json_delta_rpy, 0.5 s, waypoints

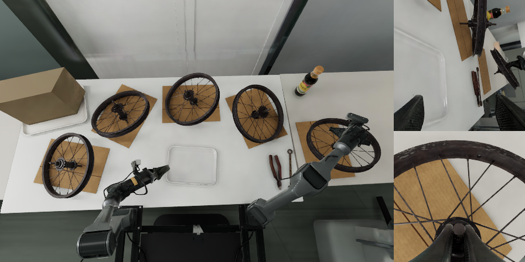R 323 -735 197, 25 -46 -85, -56 -79 26, 9. L 199 119 169, 48 -82 -32, -12 -42 90, 65. Camera 0 -10 1193, 34 -2 -94, -3 -100 1

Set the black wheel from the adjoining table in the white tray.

{"right": {"position": {"x": 0.5, "y": -1.8, "z": -2.0}, "rotation": {"roll": -0.6, "pitch": 0.2, "yaw": 0.4}, "grip": 0.00}, "left": {"position": {"x": -0.2, "y": -0.3, "z": 0.2}, "rotation": {"roll": 0.2, "pitch": 0.2, "yaw": -0.3}}}
